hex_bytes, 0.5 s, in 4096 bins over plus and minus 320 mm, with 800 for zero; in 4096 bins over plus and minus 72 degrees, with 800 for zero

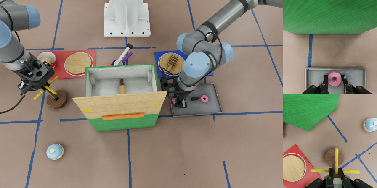R -353 660 329, 0 100 0, -55 0 -83, 17. L 203 794 331, 0 100 0, -9 0 100, 36. Camera 810, 4 91 41, 100 -4 0

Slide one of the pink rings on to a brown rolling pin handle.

80680184C800800800FFF800800800800800800FFF
